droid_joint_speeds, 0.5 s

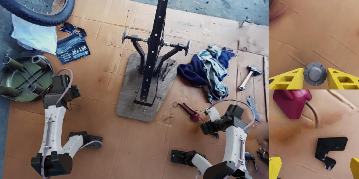R joints -24 81 51 -59 0 -54, 210 -402 87, 4 -1 -100, 51 -86 3, 86. L joints 16 70 58 -56 -6 -14, 255 403 167, 33 21 -92, 52 -85 -1, 28. Camera 107 27 1021, 25 4 -97, 17 -99 0

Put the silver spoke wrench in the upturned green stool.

[-0.17, 0.11, 0.10, -0.01, 0.01, 0.01, 0.08, 0.45, 1.00, 0.99, -0.17, -0.34, -0.86, 1.00]
